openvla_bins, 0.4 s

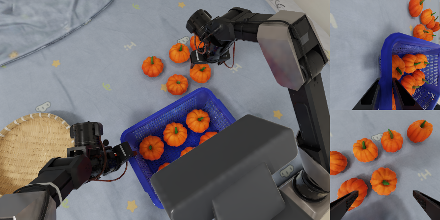R 143 -159 756, -3 19 98, 99 -14 5, 94. L -102 138 652, 47 6 88, 72 -60 -35, 17. Camera 747, 0 -37 -93

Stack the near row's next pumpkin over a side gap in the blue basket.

126 129 137 127 129 134 254 128 128 128 128 128 128 0
